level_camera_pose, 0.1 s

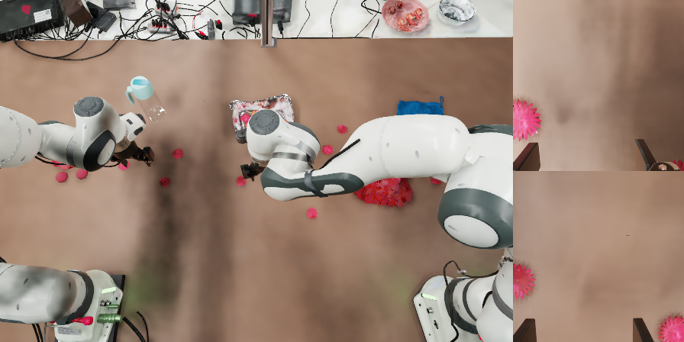R 1 998 375, 0 100 1, 96 0 28, 76. L -430 1024 429, -2 100 -2, 100 2 2, 76. Camera 1070, -2 93 36, 100 2 0
R500750344500600501596500528076 L393756357498600498600502502076

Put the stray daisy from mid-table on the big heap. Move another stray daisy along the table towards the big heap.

R484758345500600500596500529076 L380759360500600500600500499076
